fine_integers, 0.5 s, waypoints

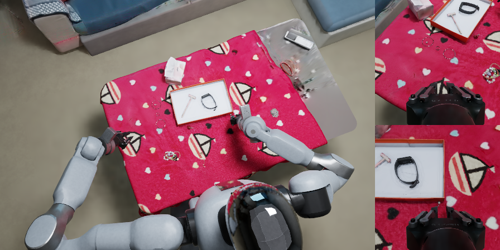R 408 -194 46, 43 1 -90, 0 -100 -1, 19. L 422 325 129, 27 -42 -87, -84 -54 0, 21. Camera 100 126 1479, 22 -5 -97, -25 -97 0
40759,-19374,4628,-30546,-24,-6968,1898,42220,32514,12861,24746,-13486,6602,2094

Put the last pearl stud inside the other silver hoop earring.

41403,-18962,3679,-30640,-25,-6819,1818,39039,34899,14337,25099,-12985,6691,2244
